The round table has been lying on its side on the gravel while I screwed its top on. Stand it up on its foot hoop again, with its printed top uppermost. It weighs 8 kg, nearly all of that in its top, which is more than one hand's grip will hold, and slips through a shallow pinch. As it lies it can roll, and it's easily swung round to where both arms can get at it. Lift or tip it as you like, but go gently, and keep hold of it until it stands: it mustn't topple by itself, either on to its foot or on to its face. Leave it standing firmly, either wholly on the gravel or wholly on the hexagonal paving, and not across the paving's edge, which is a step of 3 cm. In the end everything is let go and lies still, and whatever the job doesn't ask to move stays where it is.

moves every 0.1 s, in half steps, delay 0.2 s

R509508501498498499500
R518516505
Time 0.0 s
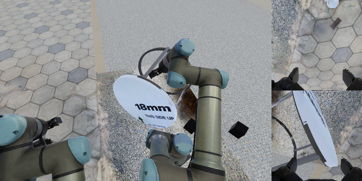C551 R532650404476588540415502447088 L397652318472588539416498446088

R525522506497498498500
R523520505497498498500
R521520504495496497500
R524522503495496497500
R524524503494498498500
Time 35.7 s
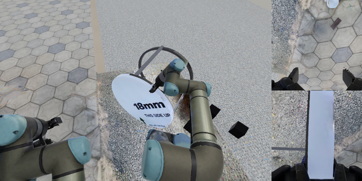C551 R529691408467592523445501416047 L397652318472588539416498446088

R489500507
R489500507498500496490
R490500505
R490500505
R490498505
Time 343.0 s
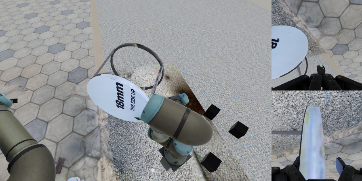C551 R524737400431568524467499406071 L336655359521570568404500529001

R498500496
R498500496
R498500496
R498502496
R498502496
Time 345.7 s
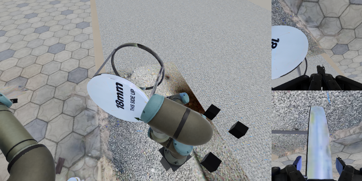C551 R525736402431568524466499406071 L336655359521570568404500529001

R492492505
R491492504498500499500
R490490505
R487490506
R489490507
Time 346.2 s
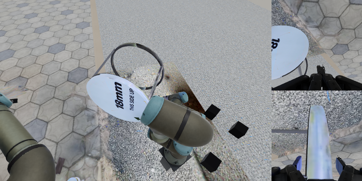C551 R523734403431569523466498406071 L336655359521570568404500529001

R487490506
R487490506
R485490505501500498500
R487490506
R487490506
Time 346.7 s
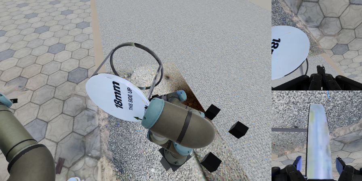C551 R520732404431569523466498406071 L336655359521570568404500529001

R487490506
R484490507498500499500
R484490507
R487490506
R487490506
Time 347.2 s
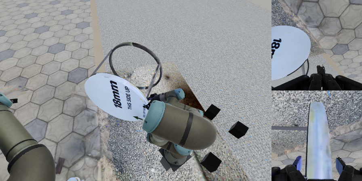C551 R516730405432570523466498406071 L336655359521570568404500529001

R487490506501500498500
R484490507
R485490505
R484488507
R484490507499500497500
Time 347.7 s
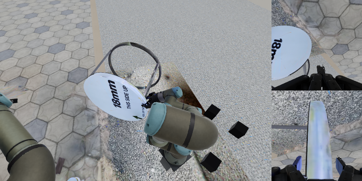C551 R513728406433570523466499406071 L336655359521570568404500529001

R486490508
R486490508
R487490506
R484490507
R485490505
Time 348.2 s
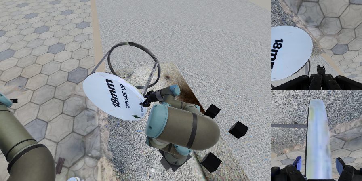C551 R509725408433571523466499406071 L336655359521570568404500529001

R484490507
R484490507
R484490507
R487492506499500497500
R487490506
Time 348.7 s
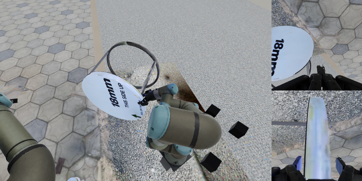C551 R506723409433571523466499406071 L336655359521570568404500529001

R484490507
R484490507
R491496504
R492496505
R492496505
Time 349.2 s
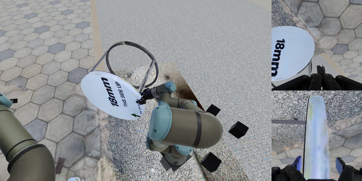C551 R503721410434572523466499406071 L336655359521570568404500529001

R491494504
R491494504
R491494504
R492494505
R493496503
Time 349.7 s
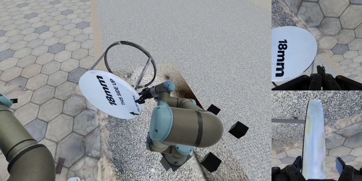C551 R501720411434572522466499406071 L336655359521570568404500529001

R493496503
R493498503499500497500
R496498502
R496498502
R496496502
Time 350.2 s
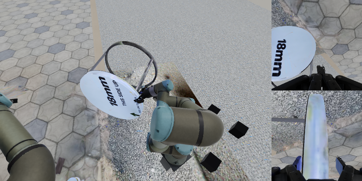C551 R499719411435573522466499406071 L336655359521570568404500529001

R496496502
R496498502
R496498502
R496498502
R496496502
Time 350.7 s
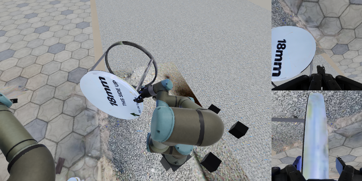C551 R498719412435573522466499406071 L336655359521570568404500529001

R496496502
R496496502
R496498502
R496498502
R496498502
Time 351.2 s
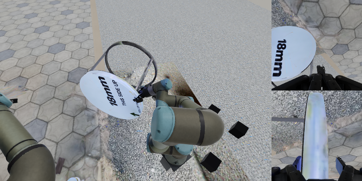C551 R498718412435573522466499406071 L336655359521570568404500529001

hold
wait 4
R499500502
R498498503
R500498504
R498498506
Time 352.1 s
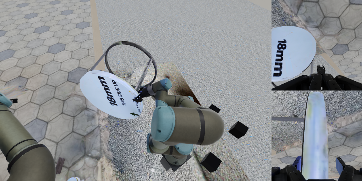C551 R497718413435573522466499406071 L336655359521570568404500529001

R498498506497500501500
R496498507
R496496507
R494498506
R496496507
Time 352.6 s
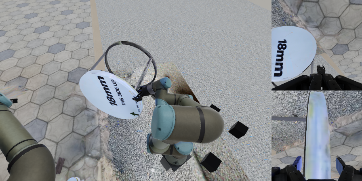C551 R496717414435573522466498406071 L336655359521570568404500529001

R495496504
R495496504
R493496503
R493498503498502499500
R493498503
